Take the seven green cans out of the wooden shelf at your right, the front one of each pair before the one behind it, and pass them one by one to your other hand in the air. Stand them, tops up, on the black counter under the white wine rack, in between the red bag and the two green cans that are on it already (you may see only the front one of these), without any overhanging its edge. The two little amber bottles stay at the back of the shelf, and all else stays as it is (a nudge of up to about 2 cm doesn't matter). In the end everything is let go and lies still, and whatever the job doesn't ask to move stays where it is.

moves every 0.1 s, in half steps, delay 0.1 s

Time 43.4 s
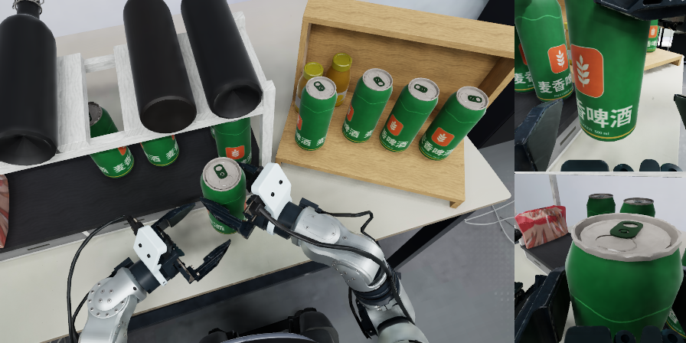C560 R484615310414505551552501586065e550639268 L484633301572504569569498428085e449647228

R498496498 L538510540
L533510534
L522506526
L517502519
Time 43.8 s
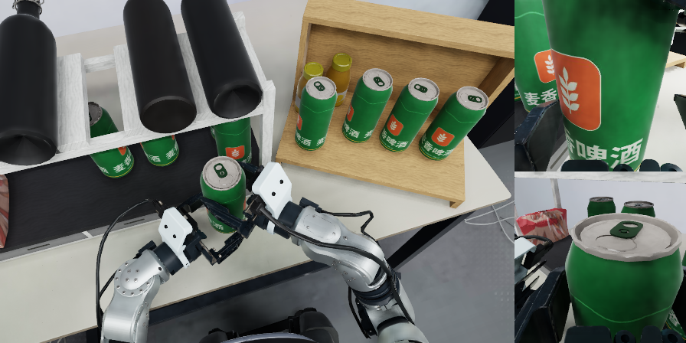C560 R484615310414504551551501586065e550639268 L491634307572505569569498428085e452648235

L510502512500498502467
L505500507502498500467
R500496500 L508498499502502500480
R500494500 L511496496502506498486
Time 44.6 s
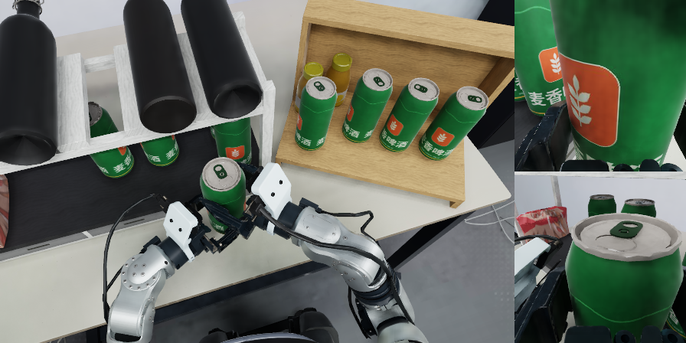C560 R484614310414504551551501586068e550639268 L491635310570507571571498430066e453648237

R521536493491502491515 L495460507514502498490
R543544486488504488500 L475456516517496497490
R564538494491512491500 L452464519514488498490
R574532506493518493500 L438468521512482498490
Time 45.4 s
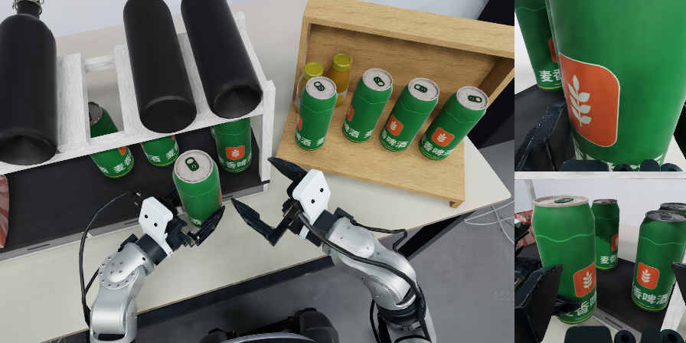C560 R499615311422502563563501578085e558642261 L479634313562507578578498438066e450647236

R559540548491530493500 L418468518512472498490
R559542550491532493500 L416466519512470500490
R557540549491532493500 L416468517512470500490
R557540549491532493500 L416468517512470500490
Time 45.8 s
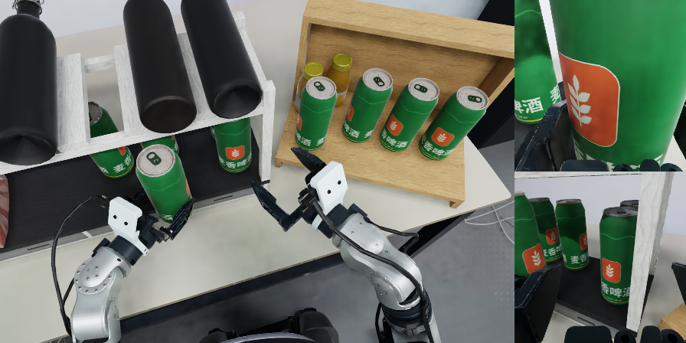C560 R507617318433501574574502567085e559642259 L465634316548507587588498452066e449646235

R559542550489532492500 L414470519512470500490
R557544547489530492500 L416466519514472502490
R557544547489530494500 L414464519514470504490
R557542549491532494500 L412462521514470504490
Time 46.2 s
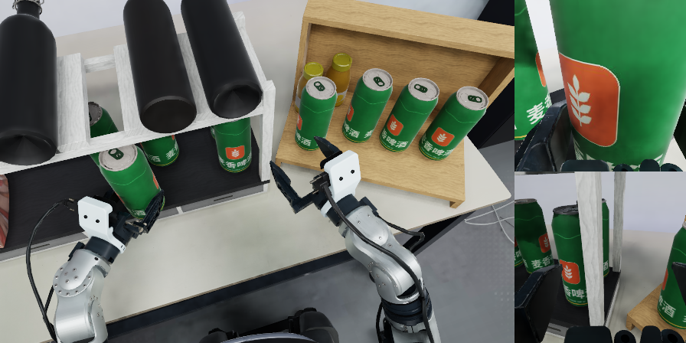C560 R516618327447501585585502553085e559642258 L451634318533507594595497468066e447645235

R555544547491530494500 L414462521514470504490
R554542543491528493500 L413462523513468506490
R550540540491528493500 L413462523513468506490
R549536538491526493500 L416460521513470506490
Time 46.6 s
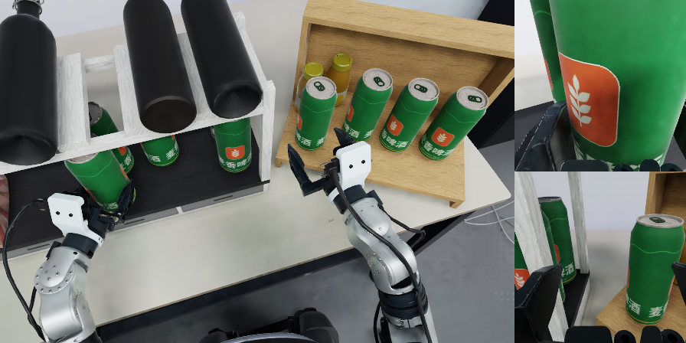C560 R525620335462500593593502538085e558643259 L436634321515507599599497485066e446644237

R541536533489522494500 L413460523513470506490
R536536528489518494500 L413460527513470508490
R531536523489516494500 L414460531513470508490
R520534513491510493500 L424460535511474508490
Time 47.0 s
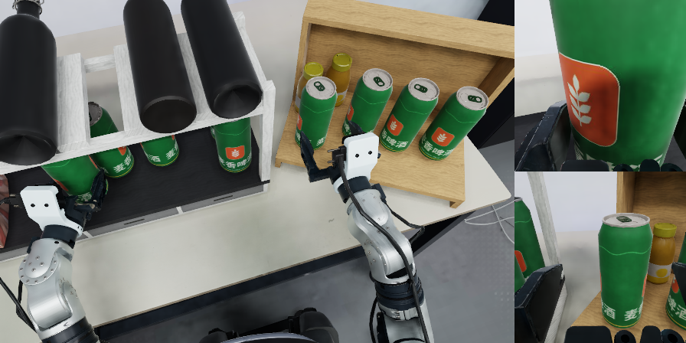C560 R531622340474501597596503526085e557642260 L422633325498507600600497502066e444641242

R511530506491506493500 L440462535511480508490
R506528501491502493500 L452462533513486508490
R504530501489502492500 L463462529513488510490
R502530500489500492500 L472458522513492510490
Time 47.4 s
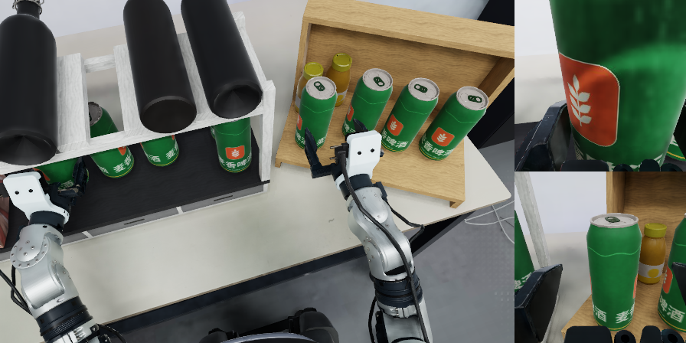C560 R533622342477500597597503523085e557642261 L412634331487507599599497514066e443637248

R502530498489500492500 L482456524511494510490
R502532498489500492500 L488454524513498510490
R502530498489500492500 L492454525512498512490
R502530498489500492500 L491454521512498512490
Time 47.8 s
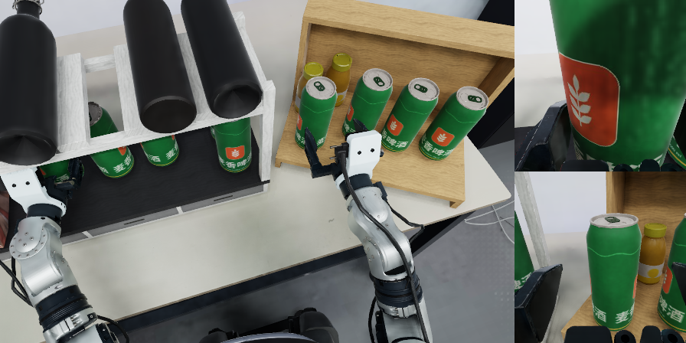C560 R533622342477500597597503523085e557642261 L409634334483508598598496517066e443634251

R502530498489500492500 L493452521512498512490
R502530498489500492500 L492450523513498510490
R502530498489500494500 L495448519513500510490
R502524500491500494500 L496448514513500510490
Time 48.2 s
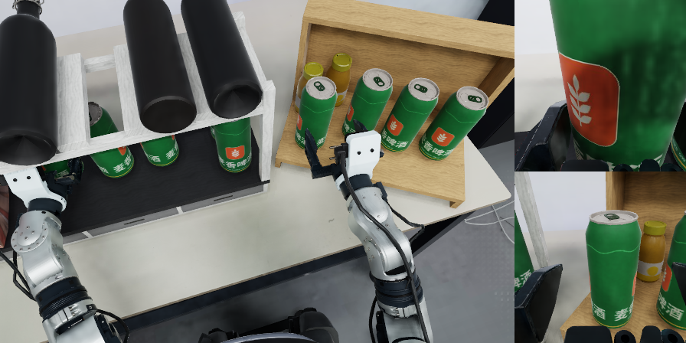C560 R533623342477501597597502523085e557642261 L408635336482508598598497518066e443632254

R502522498493500495500 L498448510514500512490
R502522498493500495500 L500446510514502512490
R502520498492500497500 L500444510514502512490
R502520500494500497500 L502446511515502510490
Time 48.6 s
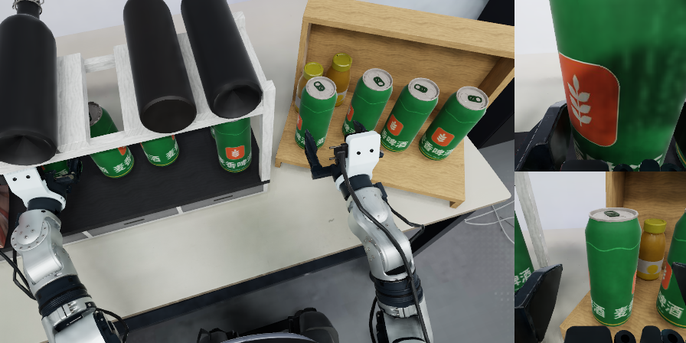C560 R533623342477502597597502523085e557642261 L407636336482508598598497519066e443631254

R502520500494500497500 L503444509515500510490
R502520500493500495500 L503442509515500510490
R500522498493500495500 L503442509515502510490
R500522498493500495500 L503448509513502510490
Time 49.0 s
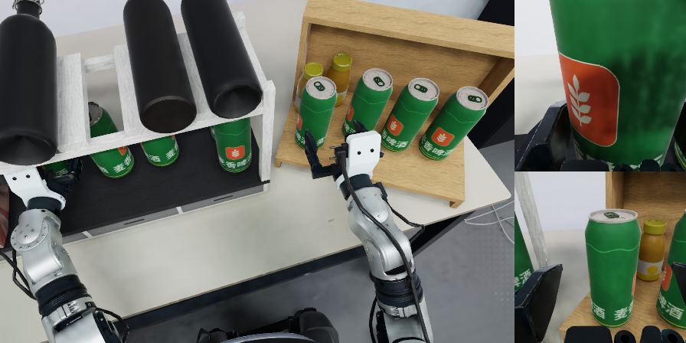C560 R533623342477502597597502523085e557642261 L407635337482508598598497518066e443631254

R500518498495500495500 L501450508513500510490
R502518498492500497500 L501450508513500510490
R502518498492500497500 L501450508513500510490
R502520498492500497500 L501450508513502510490
R500516498494500497500 L501450508513502510490
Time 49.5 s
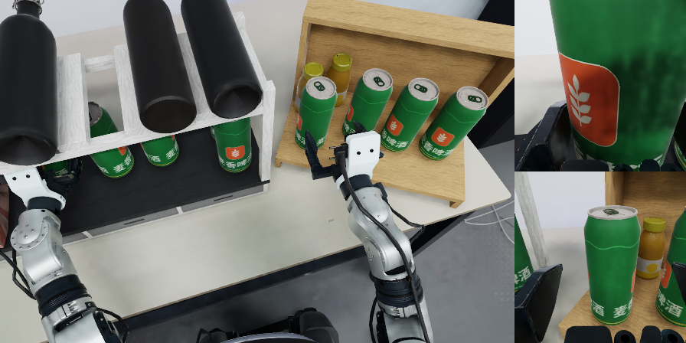C560 R533624342477503597597502523085e557642261 L407635337482508598598497518066e443631254

R500516498494500497500 L501450508513502510490
R500516498494500497500 L502446511515502510490
R498516498494500497500 L502444511515500510490
R498516498494500497500 L501444508515500510490
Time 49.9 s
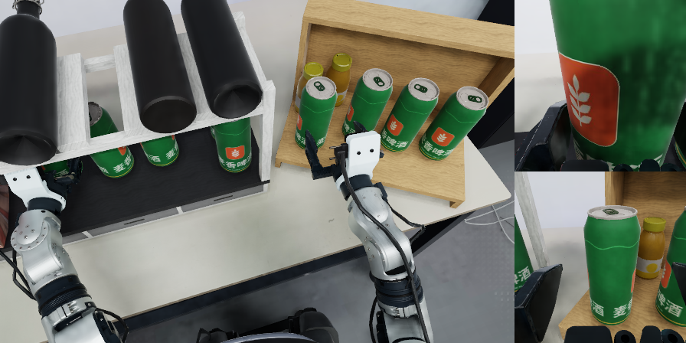C560 R533624342477503597597502523085e557642261 L407636336482508598598497518066e443631254

R498516498 L503442509515500510490
R500514498 L503446509513502510490
R500514498 L501448508513502510490
R500514498 L501452508513502510490
